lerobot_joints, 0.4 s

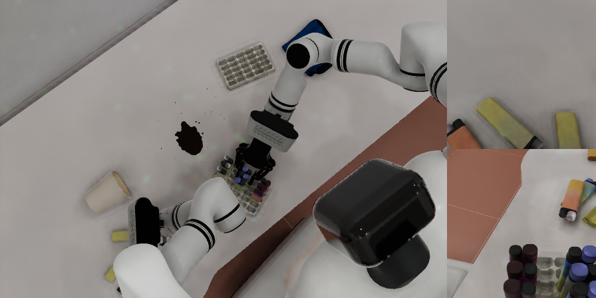R joints 38 106 -125 -47 95 64 -102, 261 -35 21, -16 63 -76, 97 25 0, 26. L joints -55 -112 166 69 -29 -83 -143, 338 225 20, 37 45 -82, 78 -63 0, 36. Camera 117 178 1203, 18 -18 -97, -70 -71 0
{"right_j1.pos": 38.3, "right_j2.pos": 106.4, "right_j3.pos": -125.3, "right_j4.pos": -46.6, "right_j5.pos": 94.9, "right_j6.pos": 64.4, "right_j7.pos": -102.0, "right_grip.pos": 42, "left_j1.pos": -55.4, "left_j2.pos": -112.4, "left_j3.pos": 165.7, "left_j4.pos": 68.8, "left_j5.pos": -28.8, "left_j6.pos": -83.2, "left_j7.pos": -143.2, "left_grip.pos": 58}

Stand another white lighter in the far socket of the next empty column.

{"right_j1.pos": 38.3, "right_j2.pos": 106.4, "right_j3.pos": -125.3, "right_j4.pos": -46.6, "right_j5.pos": 94.9, "right_j6.pos": 64.4, "right_j7.pos": -102.0, "right_grip.pos": 43, "left_j1.pos": -53.0, "left_j2.pos": -113.4, "left_j3.pos": 163.9, "left_j4.pos": 67.6, "left_j5.pos": -25.8, "left_j6.pos": -83.2, "left_j7.pos": -141.3, "left_grip.pos": 0}
